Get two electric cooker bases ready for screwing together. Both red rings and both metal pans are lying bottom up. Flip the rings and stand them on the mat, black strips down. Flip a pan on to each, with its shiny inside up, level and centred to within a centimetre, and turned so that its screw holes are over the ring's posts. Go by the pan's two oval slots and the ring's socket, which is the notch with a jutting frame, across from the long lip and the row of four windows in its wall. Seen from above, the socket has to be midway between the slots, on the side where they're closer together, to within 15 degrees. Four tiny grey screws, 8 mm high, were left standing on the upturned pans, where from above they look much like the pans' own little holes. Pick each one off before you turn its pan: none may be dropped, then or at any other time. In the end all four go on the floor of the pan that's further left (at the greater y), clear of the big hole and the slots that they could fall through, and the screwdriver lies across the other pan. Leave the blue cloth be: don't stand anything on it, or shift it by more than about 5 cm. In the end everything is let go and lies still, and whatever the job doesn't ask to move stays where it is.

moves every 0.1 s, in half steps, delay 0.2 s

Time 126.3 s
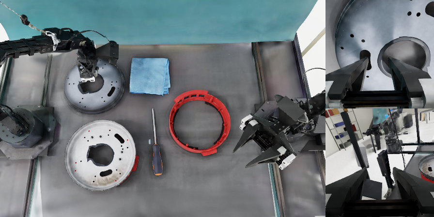C570 R553665275418497443444527578040 L436733370500600500507500400031

L498504499
hold
hold
hold
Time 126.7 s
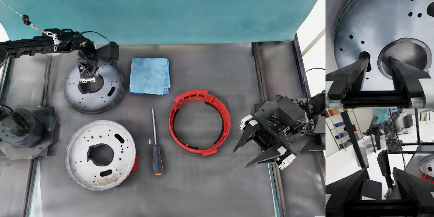C570 R553665275418497443444527578040 L436734370500600500507500400031

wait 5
L500500500501500498469
L502500501501502498469
L502500501500502500480
L502500501500500500480
L500500500500500500480
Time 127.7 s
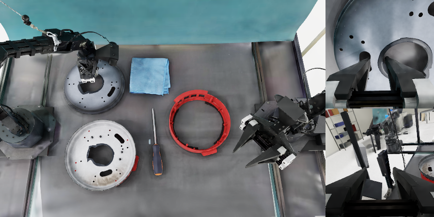C570 R553665275418497443444527578040 L436735370500600500507500400021

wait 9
L500492500
L500484500
L502458501
L505434504
L512402507509504492490
L518382507516506487490
L531372500529516477490
